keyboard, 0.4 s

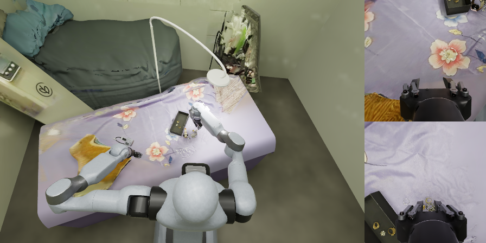R 130 1376 758, 8 100 6, 57 0 -82, 29. L -307 1323 522, 17 93 34, 89 0 -45, 61. Camera 1439, 0 86 51, 100 -1 0

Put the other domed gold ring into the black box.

R> f8 s1 e2 x1
